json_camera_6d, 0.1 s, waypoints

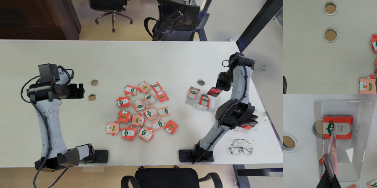R 458 -37 911, -2 42 91, -37 84 -40, 1. L -338 -14 747, -4 -2 100, 100 -2 4, 98. Camera 969, 2 -46 -89
{"right": {"position": [0.458, -0.037, 0.911], "rotation": [0.930, 0.339, -0.140, -0.367, 0.840, -0.400], "gripper": 0.001}, "left": {"position": [-0.338, -0.014, 0.747], "rotation": [-0.016, -1.000, -0.019, 0.999, -0.017, 0.038], "gripper": 0.098}}

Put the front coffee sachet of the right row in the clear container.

{"right": {"position": [0.462, -0.023, 0.949], "rotation": [0.929, 0.342, -0.143, -0.370, 0.840, -0.397], "gripper": 0.000}, "left": {"position": [-0.338, -0.014, 0.747], "rotation": [-0.016, -1.000, -0.020, 0.999, -0.017, 0.038], "gripper": 0.098}}
